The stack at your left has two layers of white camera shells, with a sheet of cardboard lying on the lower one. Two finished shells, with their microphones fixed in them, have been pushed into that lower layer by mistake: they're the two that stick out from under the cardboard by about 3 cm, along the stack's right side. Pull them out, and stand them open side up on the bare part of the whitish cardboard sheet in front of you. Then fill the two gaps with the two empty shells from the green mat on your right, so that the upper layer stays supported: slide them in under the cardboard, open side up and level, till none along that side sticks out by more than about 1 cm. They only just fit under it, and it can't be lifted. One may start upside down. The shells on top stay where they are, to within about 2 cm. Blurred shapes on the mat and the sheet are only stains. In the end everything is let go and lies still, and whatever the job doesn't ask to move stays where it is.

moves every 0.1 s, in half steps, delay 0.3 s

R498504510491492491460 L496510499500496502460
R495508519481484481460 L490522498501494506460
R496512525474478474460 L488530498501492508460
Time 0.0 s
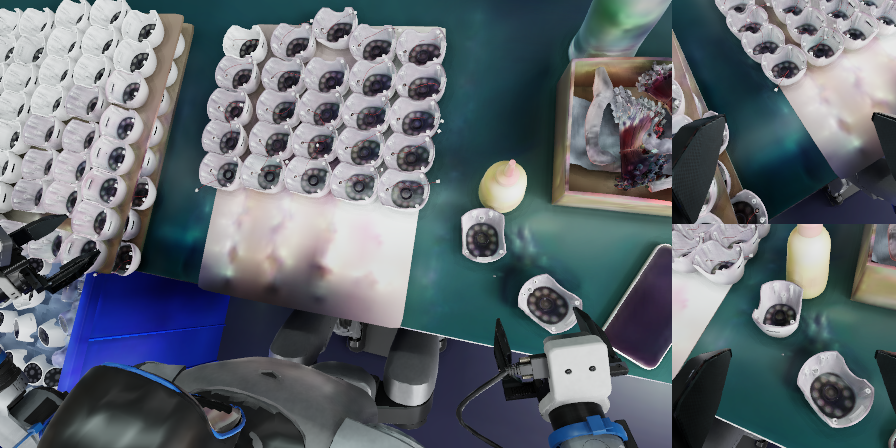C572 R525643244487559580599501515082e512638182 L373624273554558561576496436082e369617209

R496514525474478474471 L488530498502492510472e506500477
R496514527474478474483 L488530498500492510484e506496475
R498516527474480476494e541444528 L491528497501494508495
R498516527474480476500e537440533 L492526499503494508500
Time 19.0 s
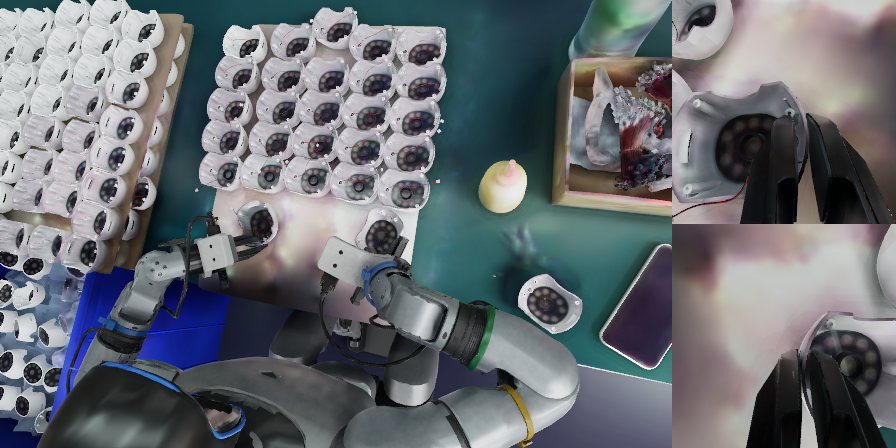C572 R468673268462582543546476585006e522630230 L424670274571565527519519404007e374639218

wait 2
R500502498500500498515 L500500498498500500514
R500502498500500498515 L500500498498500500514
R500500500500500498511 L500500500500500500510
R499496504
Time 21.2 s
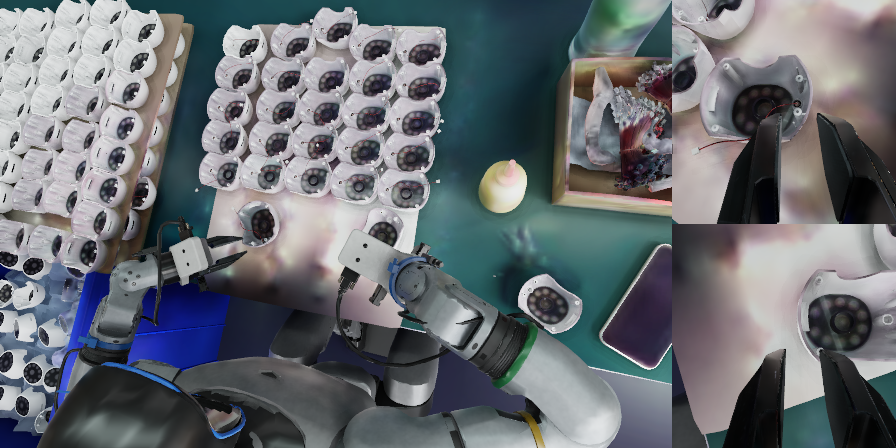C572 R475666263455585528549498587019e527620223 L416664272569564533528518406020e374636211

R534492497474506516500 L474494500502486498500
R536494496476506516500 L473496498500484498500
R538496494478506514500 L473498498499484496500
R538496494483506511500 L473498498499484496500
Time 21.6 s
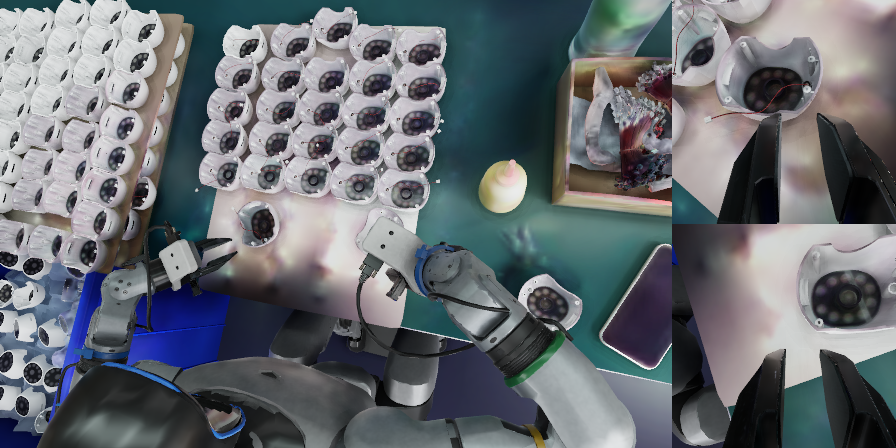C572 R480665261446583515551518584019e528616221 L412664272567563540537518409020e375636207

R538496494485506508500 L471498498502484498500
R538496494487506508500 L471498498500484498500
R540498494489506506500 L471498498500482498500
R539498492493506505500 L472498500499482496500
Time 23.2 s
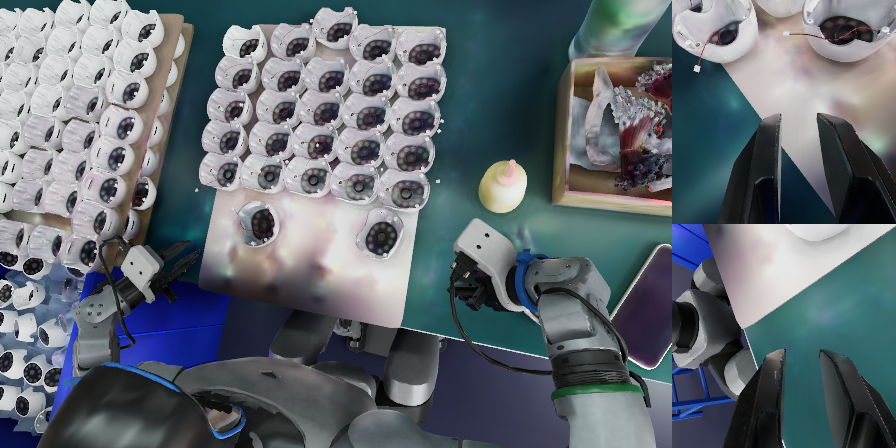C572 R502664253434575505553543573019e530609211 L393663272550560563568517429020e379636197

R540498494512504496500 L469500507498482500500
R540496494512504496500 L467500507498482498500
R538494494512506496500 L467500507498482498500
R540494496511506494500 L467500511496482501500
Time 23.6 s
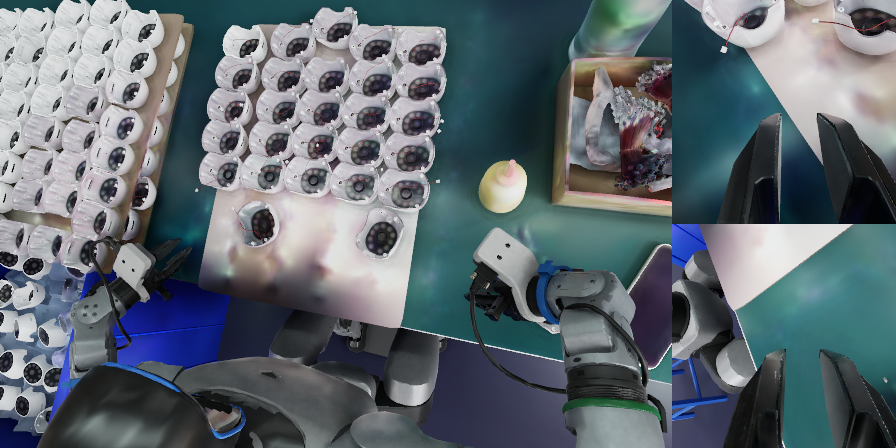C572 R507664251435576508555539574019e529607209 L388663274544560567575517436020e379636197

R540496496513506494500e498494484 L468500513496482501500
R542498496515506494500 L468500513496482503500
R542496496515504494500 L468500513498482502500
R540492500517502491500 L468498513498482502500
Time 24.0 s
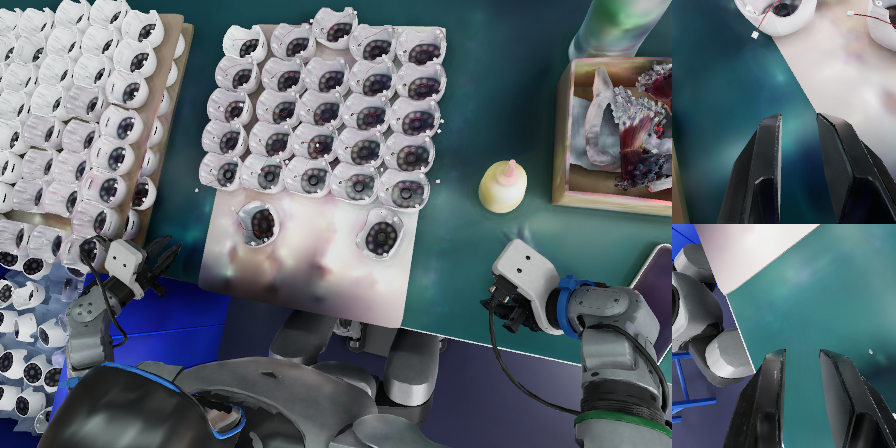C572 R513664249436576514557535574019e529605207 L383663276538560570581516443020e379637198

R542494496515504492500 L468498513496482501500
R542496494515504492500 L468498513496482503500
R544496495515504492500 L466500515496482503500
R543496493513506492500 L466500515496482503500
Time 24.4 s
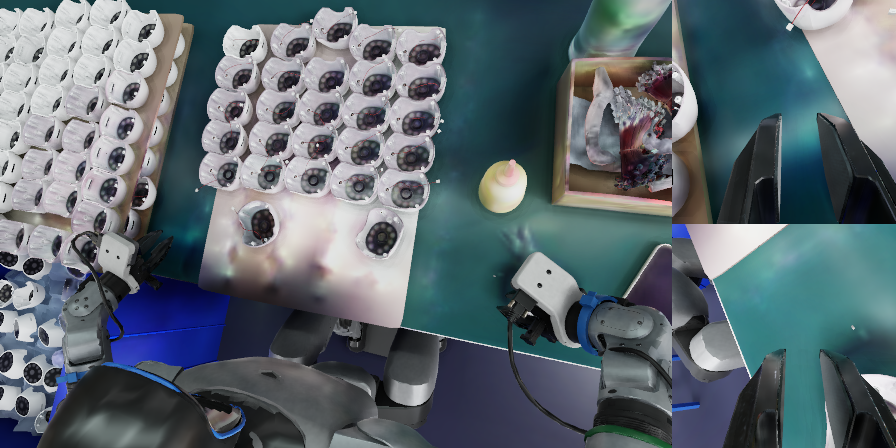C572 R518665248438576521559528576019e529605204 L378663278530561573586516452020e378637200

R543496491513506492500 L466500515496484503500
R543498489513506492500 L468500515496484503500
R541498492513504492500 L468498515496484503500
R531498493507504495500 L477500508498488502500
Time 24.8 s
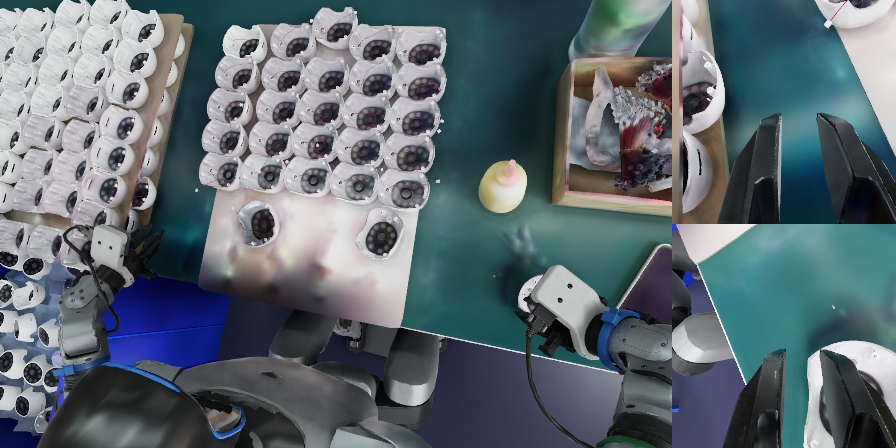C572 R523665246441576527561520577019e529604203 L374662281523562575590517459020e377638203

R529498491507504495500 L481500505498490500500
R531498489507504495500 L483500507498490502500
R531500491507504493500 L481500507496490501500
R531498493507504493500 L483500507498492502500
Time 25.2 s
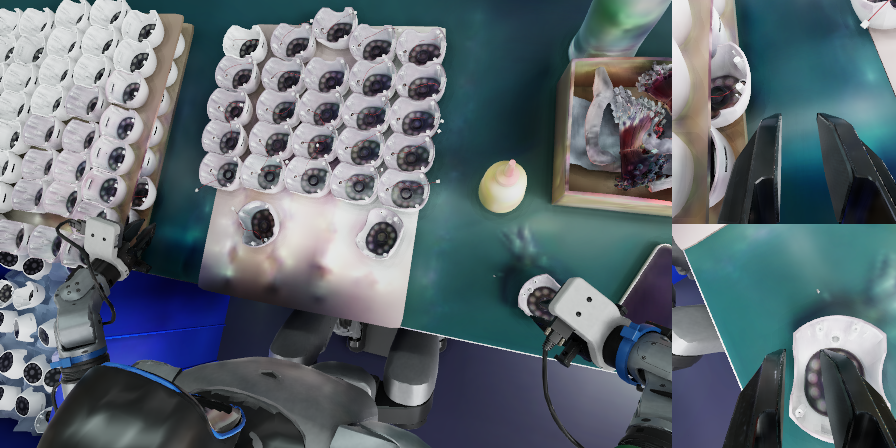C572 R529665245443575533563513577019e529606202 L369662284515563576593517467020e376638206

R529498491505504493500 L484500504498492502500
R529498489505504495500 L485500506498492502500
R525498490503504495500 L486500504498494500500
R525500490503504495500 L486500504498494502500
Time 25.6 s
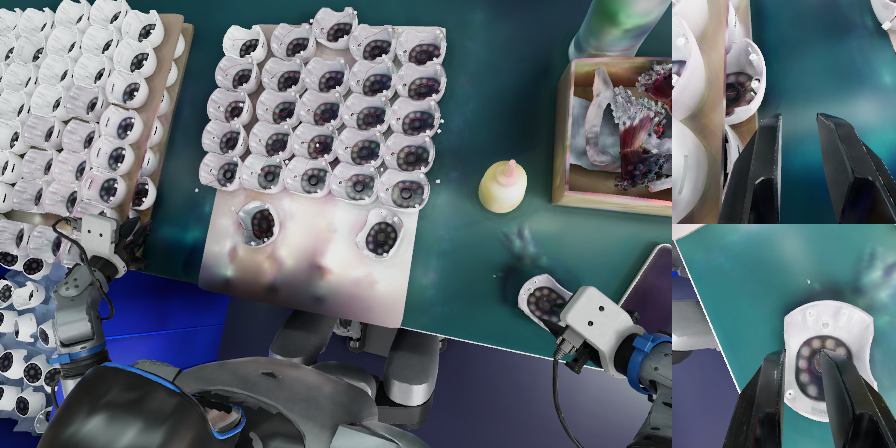C572 R532665244445575537564508577019e529607201 L367662285511564576594518471020e375638207

R523498492503504493500 L488500504
R523498492503504495500 L489498506498496502500
R523498492503504495500 L488498504
R523498492503504495500 L488498504498496502500
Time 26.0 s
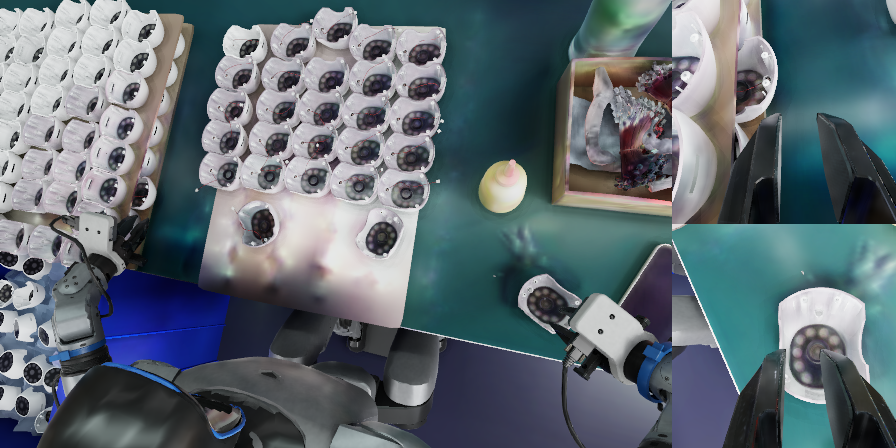C572 R534665243446574540564505576019e529609201 L365662286509564576595518474020e375638209

R521498493503504493500 L490498504
R517496493501504494500 L492498503498496502500
R517496493501504496500 L492498501
R519498493 L490498502498496502500
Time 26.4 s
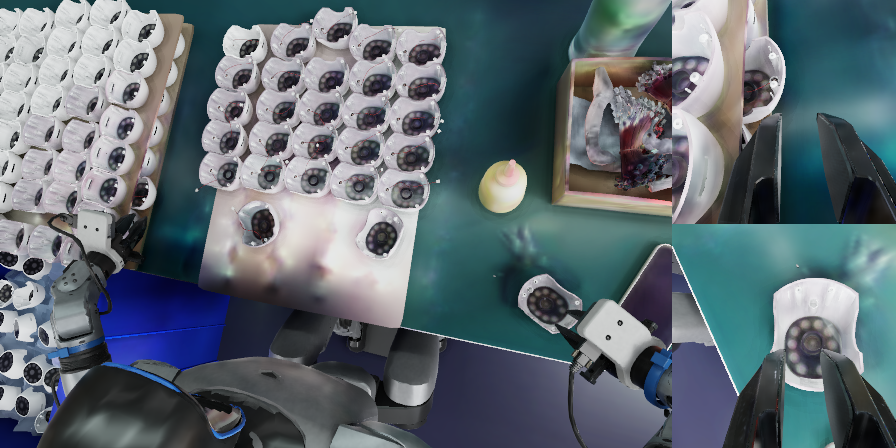C572 R536666243447573542565503576019e529611200 L364662287507564576595518476020e375638210

R521496495503504495500 L490498504
R521498493501504494500 L490498504498496502500
R519498491501504494500 L490498504498496502500
R519498491 L490498504
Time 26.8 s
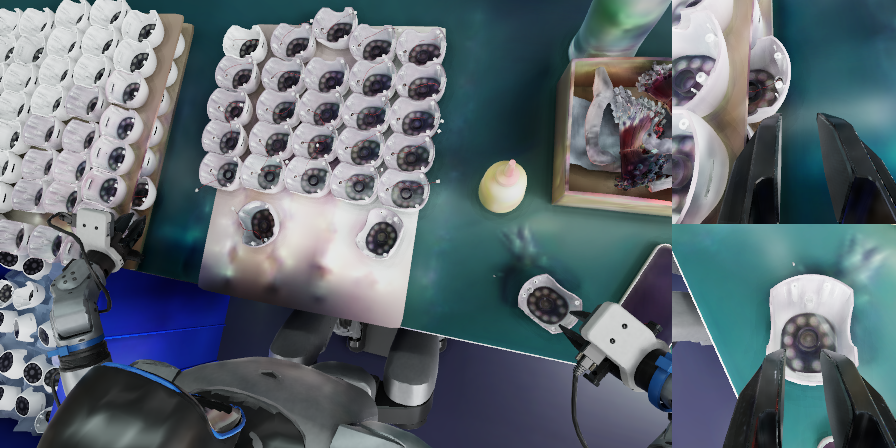C572 R537665242447573544565501576019e529612200 L363662287506565576596518477020e375638210

R519498491501504496500 L490498504500496502500
R519498491 L490498504
R517498493 L492496503
R513498494 L494498501
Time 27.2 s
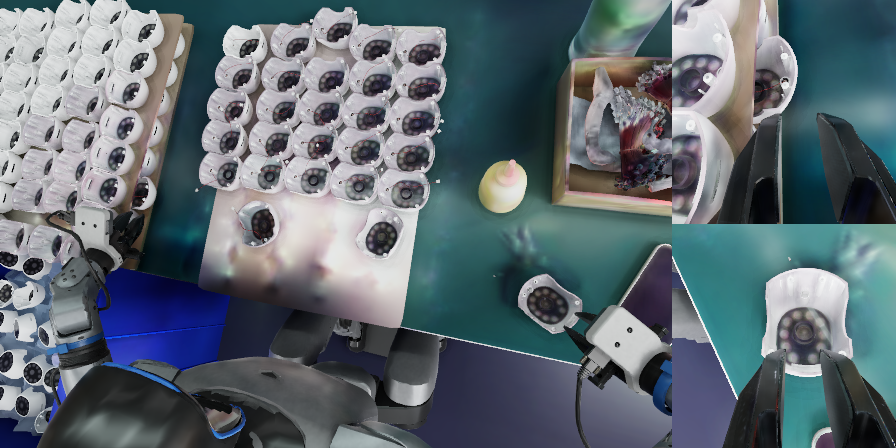C572 R539666242449573545566500575019e529613200 L362662288504565576596518479020e375638211

R511498494 L496496501
R511498492 L496498501
R511498492 L496496501
R509498495 L496498501
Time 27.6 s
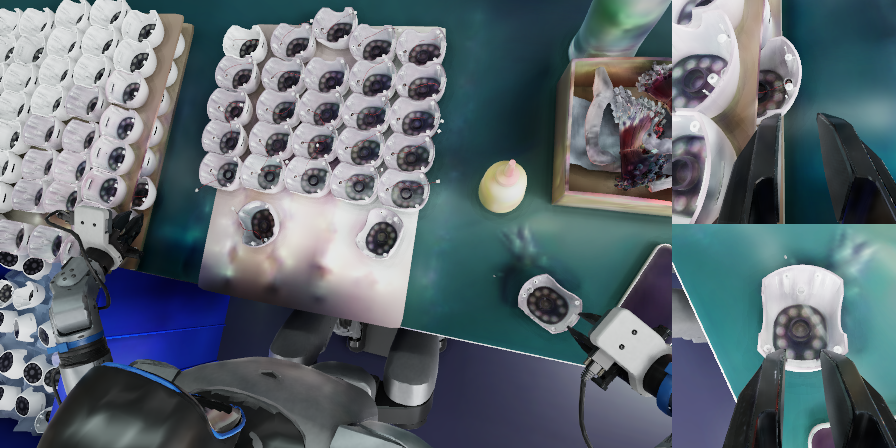C572 R540666242449572546566499575019e529614200 L362662288504565576596518480020e375638211

R506498497
hold
hold
hold
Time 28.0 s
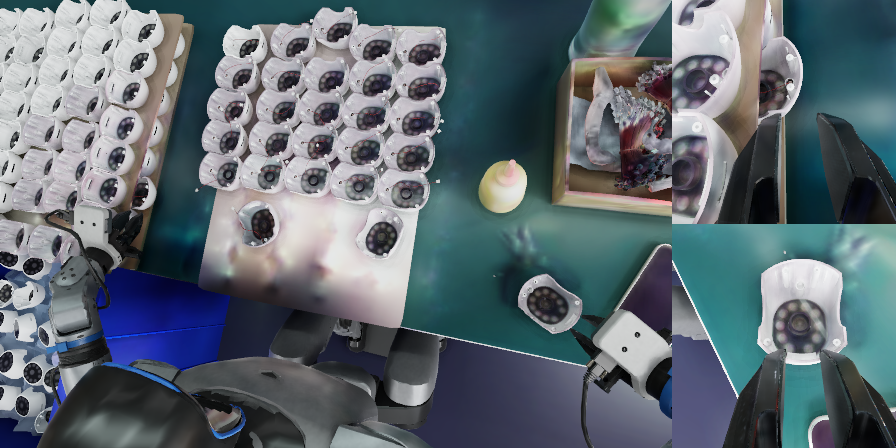C572 R541665241450573546567498574019e529613200 L362662288503565576596519480020e375638212

hold
L505508521
L510516539
L513524545
L509526531
L504524524
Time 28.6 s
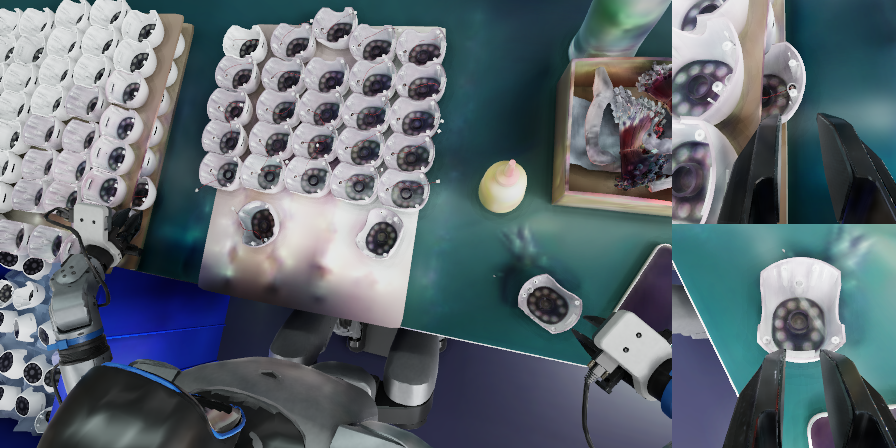C572 R541665241450574546567498574019e529613200 L362662290503564577596519480020e374638213

L501522520
L499520518
L500516514
L500512512
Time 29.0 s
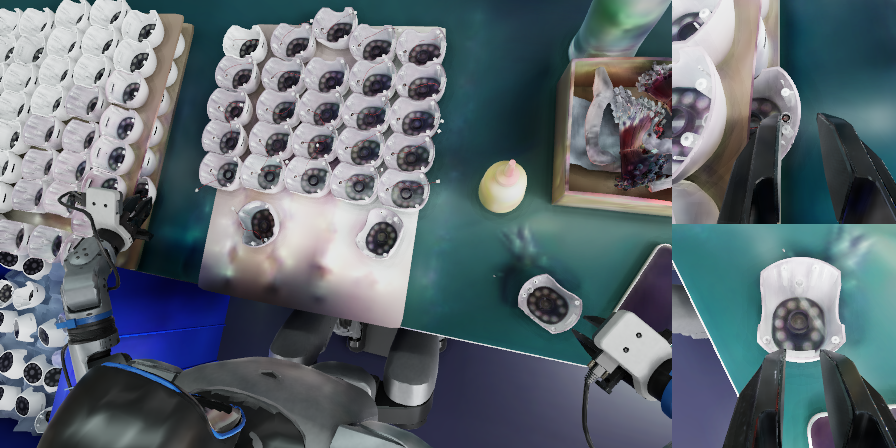C572 R541665241451574546567498574019e529613200 L364666296503565576596518480020e375640219

L502508512
L502508512
L502508512
L502508512
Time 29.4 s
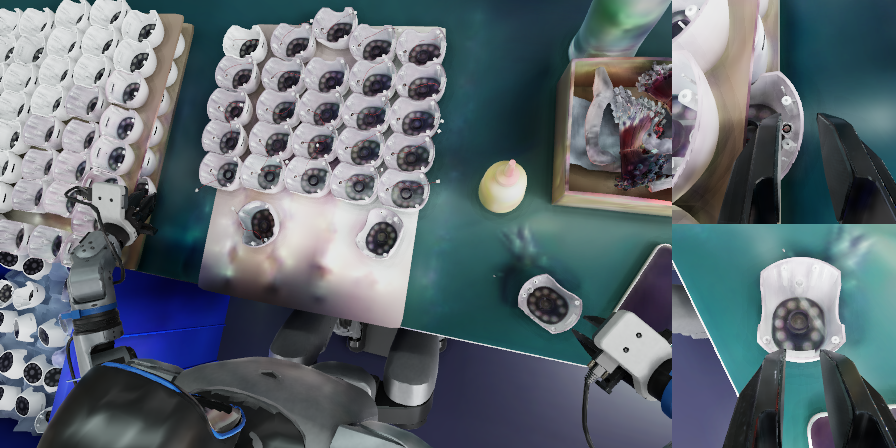C572 R541665241451574546567498574019e529613200 L363668299503565576596518480020e375641222

L501506508
L501502506
hold
L503498504
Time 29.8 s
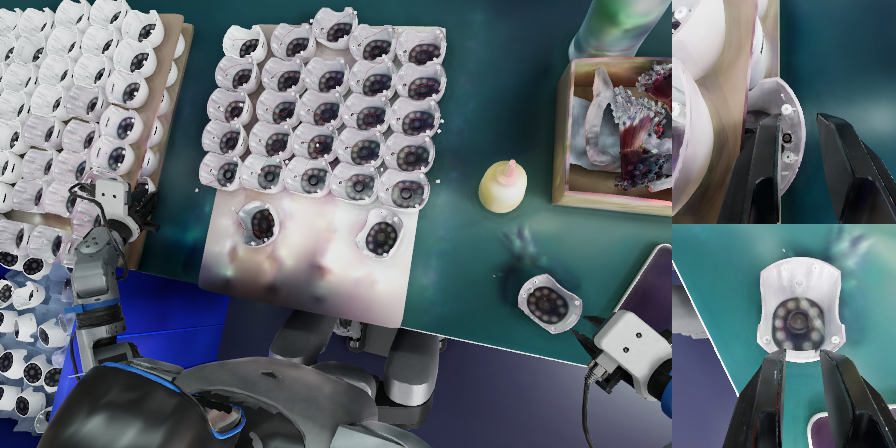C572 R541665241451574546567498574019e529613200 L363670300503565576596518480020e376641223

L503498504
L503498504
hold
hold
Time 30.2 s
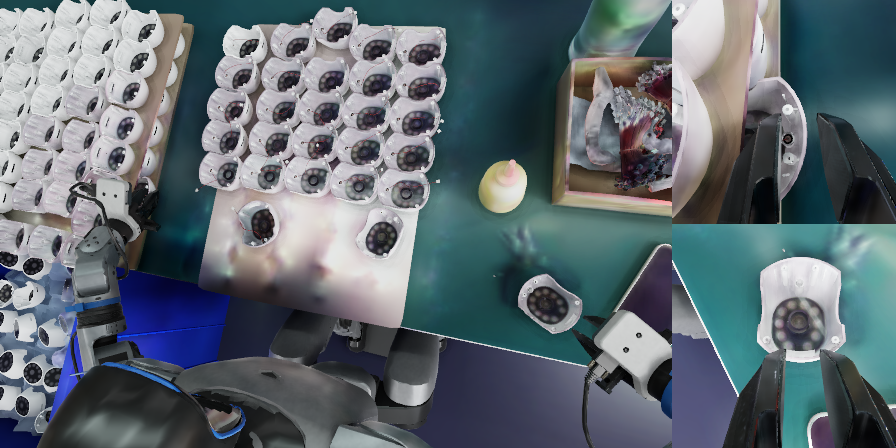C572 R541665241451574546567498574019e529613200 L363670301503565576596518481020e376641223

hold
L502496500500498500481
L504494499500498500481
L504496499500500498493
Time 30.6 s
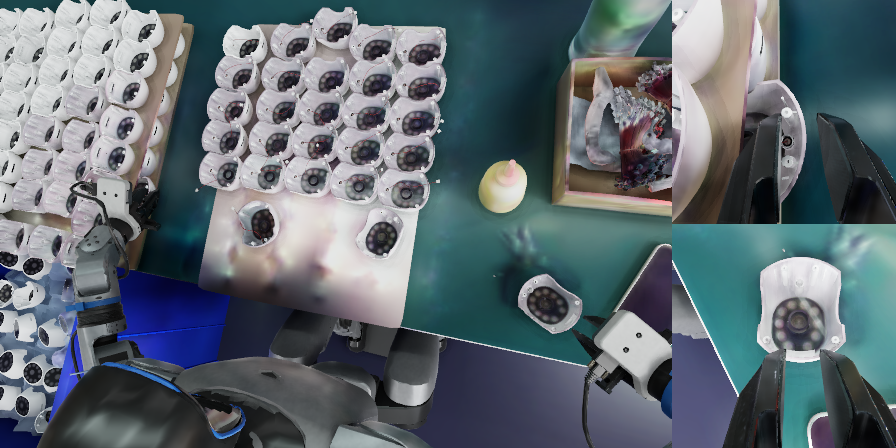C572 R541665241451574546567498574019e529613200 L363670301503565576596519480020e376641224

L502498500500500498494
L520500497500500498494
L539500492
L557498489
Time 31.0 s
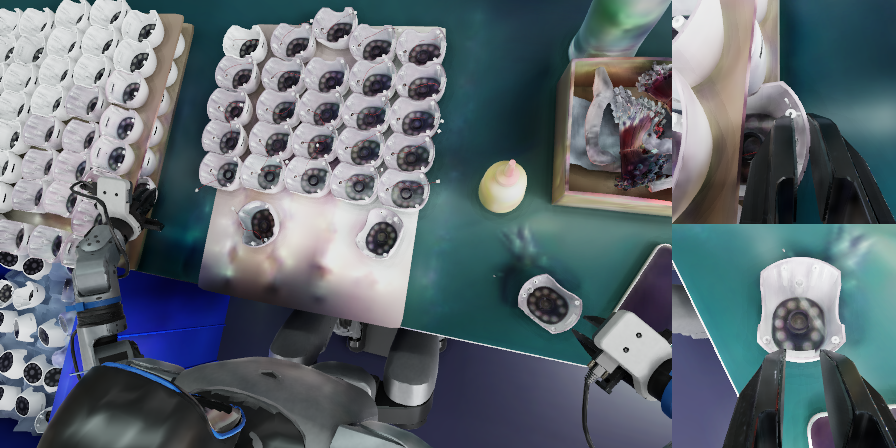C572 R541665241451574546567498574019e529613200 L364669301502565576596520480007e376641224

L561500488
L561500488
L561502488
L563470486500504498494
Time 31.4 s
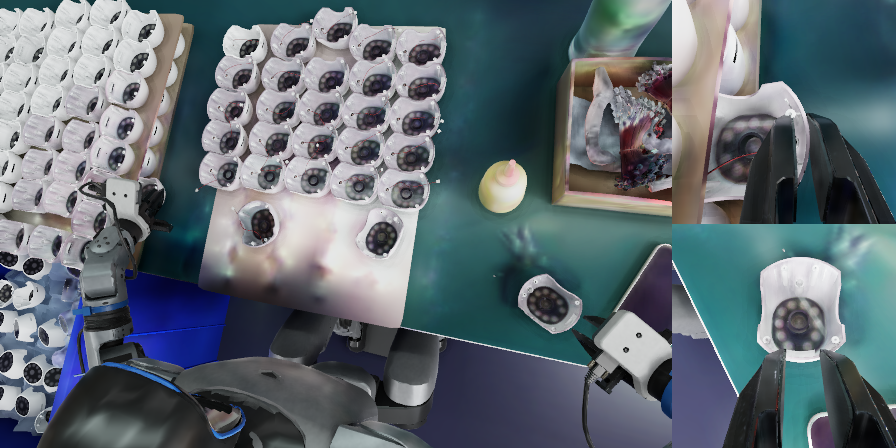C572 R541665241451574546567498574019e529613200 L368669300501565576596520481008e377643223

L562440482500508498494
L552460470500522500494
L538496460500534502494
L530524459502542500494
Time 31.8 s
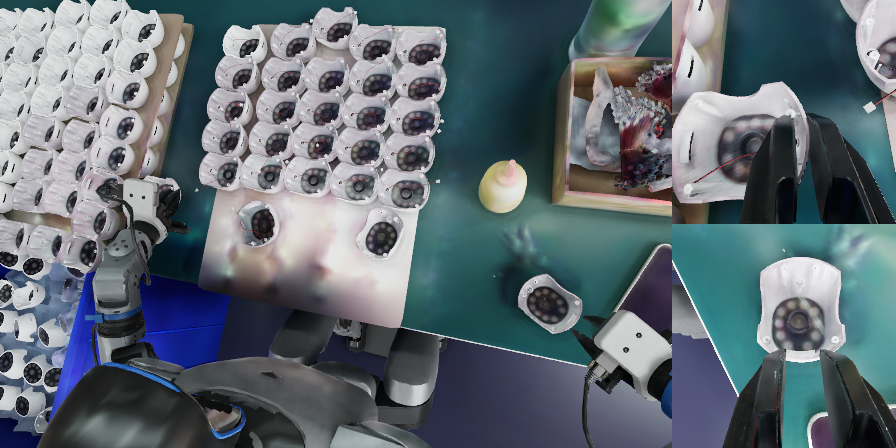C572 R541665241451574546567498574019e529613200 L380665299502564576596520480007e379645222

L529522467508546499494
L527518465508546501494
L530514457506546501494
L537506450504546499494
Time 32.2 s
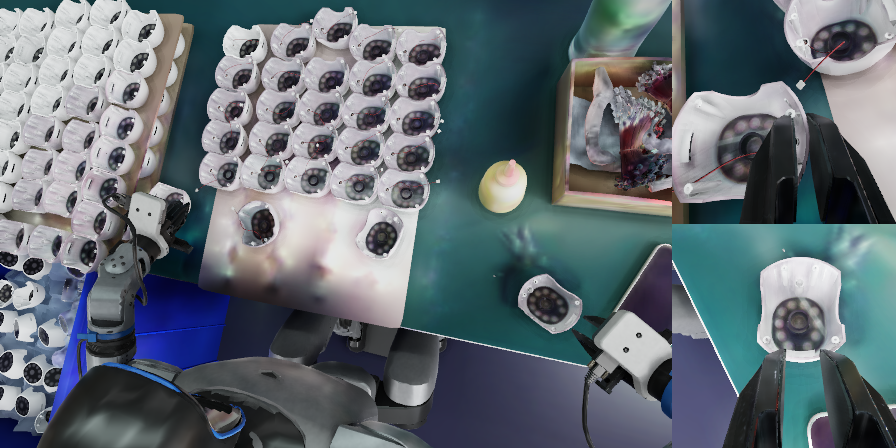C572 R541665241451574546567498574019e529613200 L386665292515566574591520464007e377643217

L540500443504544499494
L543492439502544498494
L546486434500544498494
L550480431497544496494
